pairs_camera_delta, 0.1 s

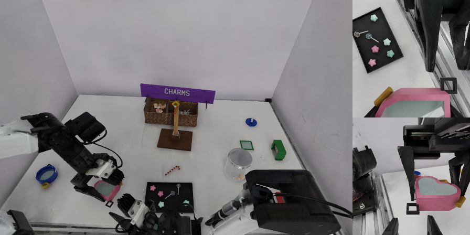R -159 249 539, -90 -26 35, 43 -63 65, 30. L -195 202 582, 49 76 43, -43 63 -65, 67. Camera 691, 2 -74 -67

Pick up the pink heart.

R: position x=-7 y=-4 z=+2 rotation rx=+0.0 ry=-0.1 rz=+0.1 grip=-1 | L: position x=+0 y=+0 z=+0 grip=-4
